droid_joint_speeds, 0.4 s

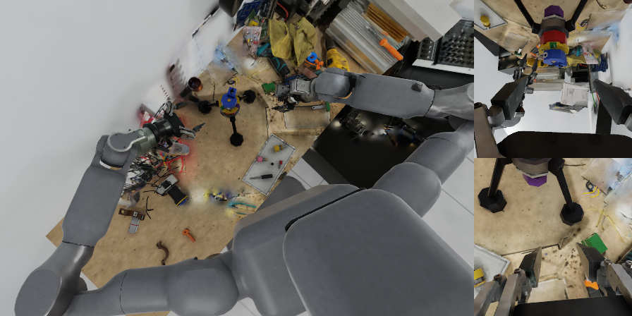R joints 3 18 -56 116 47 -41 -20, 429 -178 128, 30 37 -88, 90 -41 13, 50. L joints -28 -19 75 -105 122 -8 -41, 459 121 265, 22 -80 -56, 97 24 5, 87. Camera 172 95 1094, 11 -5 -99, -39 -92 0

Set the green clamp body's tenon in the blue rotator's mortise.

[0.39, 0.41, -0.25, -0.75, -0.71, 0.32, -1.14, 0.44, 0.00, 0.00, 0.00, 0.00, 0.00, 0.00, 0.00, 0.00]
